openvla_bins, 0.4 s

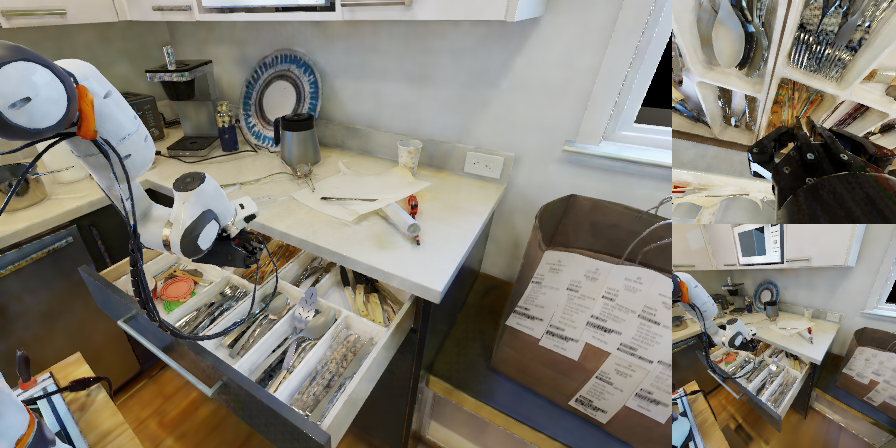R -236 99 1012, 20 55 81, -95 -8 29, 16. Camera 536, -2 -85 -53

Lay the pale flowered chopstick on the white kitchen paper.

130 130 132 129 129 127 44
